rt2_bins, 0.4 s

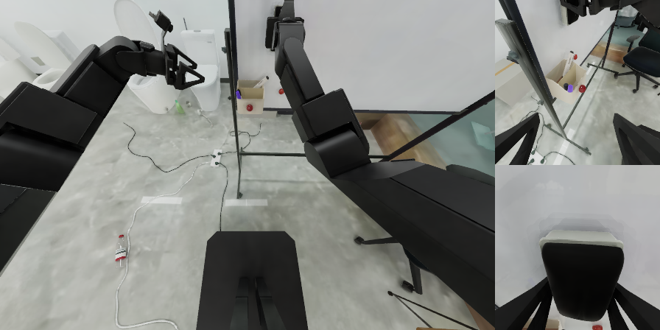R 843 -86 1159, 98 -4 -18, -4 -100 0, 54. L 692 185 1104, 39 -82 -42, -90 -43 -1, 85. Base. Camera 218 26 1337, 50 0 -87, 0 -100 0

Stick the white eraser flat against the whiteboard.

0 127 127 130 127 126 127 38 128 128 128 128 128 128 39 128 128 128
